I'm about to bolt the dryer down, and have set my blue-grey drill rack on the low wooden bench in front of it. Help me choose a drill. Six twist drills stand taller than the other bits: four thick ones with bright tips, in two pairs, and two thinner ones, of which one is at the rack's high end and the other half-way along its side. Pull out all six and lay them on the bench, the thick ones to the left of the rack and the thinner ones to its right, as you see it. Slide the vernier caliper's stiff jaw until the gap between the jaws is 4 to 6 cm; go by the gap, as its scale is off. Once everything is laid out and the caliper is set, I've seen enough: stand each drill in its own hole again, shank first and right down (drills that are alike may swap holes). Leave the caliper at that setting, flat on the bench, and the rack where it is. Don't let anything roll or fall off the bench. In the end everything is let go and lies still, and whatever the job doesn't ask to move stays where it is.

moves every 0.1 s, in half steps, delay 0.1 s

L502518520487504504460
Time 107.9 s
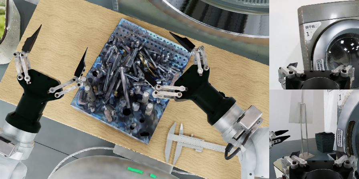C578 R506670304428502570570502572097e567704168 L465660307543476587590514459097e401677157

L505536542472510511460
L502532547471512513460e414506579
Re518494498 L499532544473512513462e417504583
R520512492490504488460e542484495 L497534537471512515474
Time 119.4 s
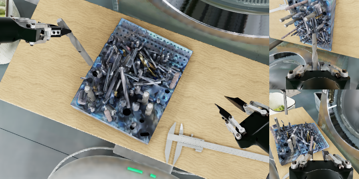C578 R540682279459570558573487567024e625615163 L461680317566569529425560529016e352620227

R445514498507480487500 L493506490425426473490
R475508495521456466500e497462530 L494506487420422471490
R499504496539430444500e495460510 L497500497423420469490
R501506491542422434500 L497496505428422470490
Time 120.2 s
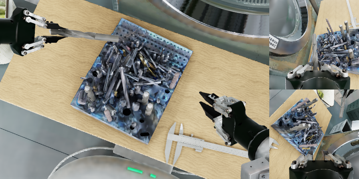C578 R532683279458570558468429562024e625605173 L461682314566571526503533406016e352620227

R506508492534440448500e499496498 L468546525485466492490
R506506492527452458500e501504496 L463552522491476499490
R503502495524456463500 L464552520493480498490
R503500495526454463500 L462554525492478496490
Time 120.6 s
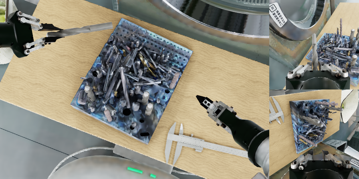C578 R533684279458570558427436525024e625604173 L456691318563570532521525405016e352620226

R505502494527454460500 L458562526492478496490
R507504496516470472500 L469542520495484497490
R482506489507480483500 L470544518495484497490
R463504489508482485500e496484535 L466550525494480495490
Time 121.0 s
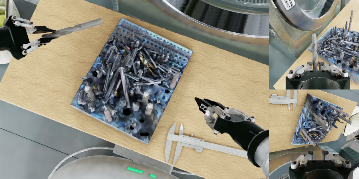C578 R532684279459570558413451497024e624603175 L450701322561570537534519408016e352620226

R450506482508480487500e495484545 L457564524492478496490
R464504486505486490500 L469542520496484499490
R460506485505486488500 L468542518495484497490e502510506
R449508484508482485500 L468550525494482495490e502510512
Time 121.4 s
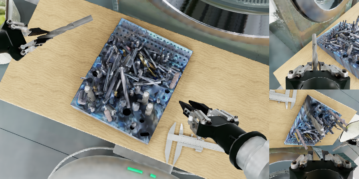C578 R523684277458570558410458485024e623600184 L444711325558570541545514412016e352620228

R437510478508478485500 L456562528494478495490
R459510481505486488500 L469538522497484497490
R459510483505486488500 L466542519496484499490
R451510484508482485500e474482571 L465552523495482497490
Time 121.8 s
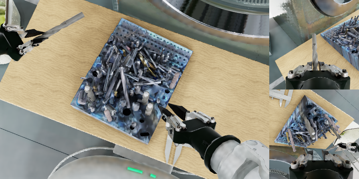C578 R511685275456570557410465473024e620596197 L438721329555570545556509418016e353621231

R439510479509480482500e465482584 L458564526494478495490
R459506483507486487500 L464544520497484497490
R455508483507484487500 L473542515495484497490
R450510486510482484500 L478548517494480495490
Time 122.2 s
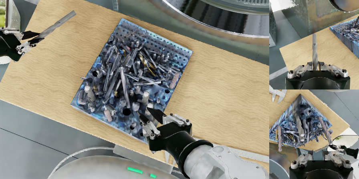C578 R500685273455569556412474461024e613594212 L433731332552570549566503425016e355620237

R437512480509476482500 L476558512494478495490
R454530481509478482500 L480550508497486499490
R474540489511482482500 L489540504
R491548490507486483500 L494528506
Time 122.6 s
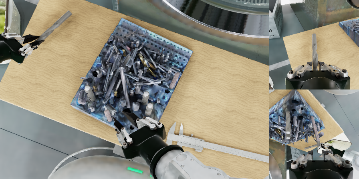C578 R487688270452569555417485446024e604593226 L431741333549570551572500431016e357621244

R496540493506488486500 L491524505
R508530498503494489500 L493514504
R517528501505494488500 L493506504501498502516
R523528505506492486500 L492504502501498502516
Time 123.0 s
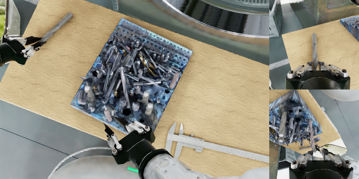C578 R484693268451568554421490439024e599594233 L431744334549570552573500431017e358621247

R524530503504492486500 L492502502500498500514
R525526505507494487500e496494501 L494502502
R526526504507494487500e496496501 L494502502
R525528500504494486500 L496500501
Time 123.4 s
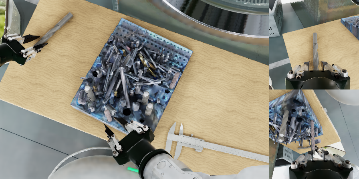C578 R484696268450568553425496434024e598595235 L430744334549570552573500432031e358622247

R524526503505494488500
R525520505501498491500
R526514504500502492500
R525510507501502491500
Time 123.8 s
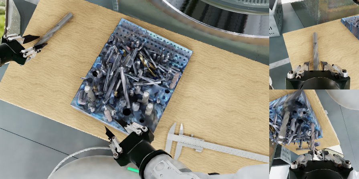C578 R484698268450569553426499432024e597595236 L430744334548570552573500432031e358622247

R523508505502500493500
R523508505500500494500
R525508507500502492500
R516504505
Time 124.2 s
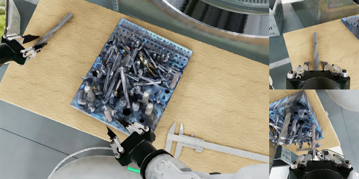C578 R486699268452570553426500432024e597594236 L430744334548570552573500432031e358621247

R509504501
R504502501
hold
hold
